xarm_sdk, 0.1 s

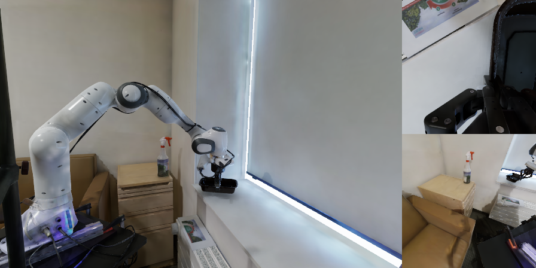R 596 -419 102, 22 8 -97, 92 31 23, 11. Camera -379 -821 531, 88 46 -12, 47 -88 2
arm.set_servo_cartesian([595.6, -419.2, 102.3, 166.7, -0.2, 108.6])
arm.set_gripper_position(101)

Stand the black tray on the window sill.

arm.set_servo_cartesian([603.0, -434.5, 89.2, 167.5, -0.1, 108.0])
arm.set_gripper_position(0)
